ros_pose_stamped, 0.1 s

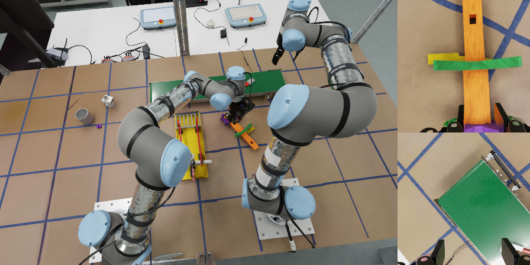R 689 -485 240, 12 -10 -99, -76 63 -15, 66. L 448 -250 71, -22 -13 -97, -49 87 -1, 37. Camera -36 -11 1019, 42 -3 -91, -11 -99 -2
right_pose: {position: {x: 0.6894, y: -0.4851, z: 0.2399}, orientation: {x: -0.422, y: 0.903, z: -0.070, w: 0.032}}
right_gripper: {position: 0.0663}
left_pose: {position: {x: 0.4480, y: -0.2505, z: 0.0707}, orientation: {x: 0.251, y: -0.959, z: 0.035, w: 0.125}}
left_gripper: {position: 0.0374}

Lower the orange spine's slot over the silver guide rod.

right_pose: {position: {x: 0.6895, y: -0.4851, z: 0.2399}, orientation: {x: -0.421, y: 0.904, z: -0.070, w: 0.032}}
right_gripper: {position: 0.0658}
left_pose: {position: {x: 0.4485, y: -0.2498, z: 0.0684}, orientation: {x: 0.249, y: -0.960, z: 0.037, w: 0.125}}
left_gripper: {position: 0.0379}
